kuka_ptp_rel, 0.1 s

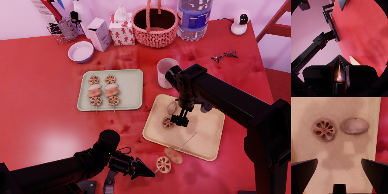R joints 35 120 96 -66 0 146, 323 -69 74, -1 1 -100, 94 -34 -1, 83. L joints -40 73 12 23 60 142, 87 42 97, -25 -92 -31, 37 20 -91, 1. Camera 2 -4 778, 48 11 -87, 7 -99 -9

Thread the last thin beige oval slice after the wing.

R: PTP_REL {A1 -0.04, A2 2.22, A3 2.51, A4 -0.33, A5 -0.01, A6 -0.03}
R: GRIP(78.6)
L: GRIP(0.0)
